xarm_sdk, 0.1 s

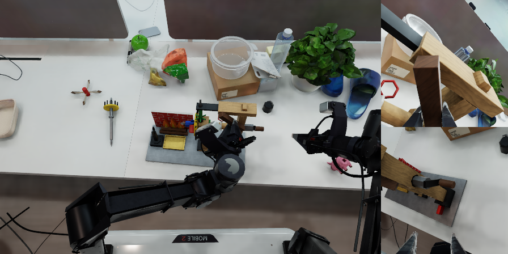R 269 -288 259, 57 52 -64, 20 -84 -50, 29. L 322 -112 241, 97 -23 -11, -8 -69 72, 17. Camera -20 -14 863, 48 3 -88, -2 -100 -4
right.set_servo_cartesian([268.9, -287.7, 259.4, -141.8, -35.6, -11.2])
right.set_gripper_position(278)
left.set_servo_cartesian([321.7, -111.8, 241.5, 98.4, -43.6, 70.9])
left.set_gripper_position(163)

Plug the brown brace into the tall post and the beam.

right.set_servo_cartesian([269.0, -287.7, 259.3, -141.8, -35.6, -11.2])
right.set_gripper_position(291)
left.set_servo_cartesian([322.0, -111.5, 241.3, 98.5, -43.6, 70.9])
left.set_gripper_position(293)
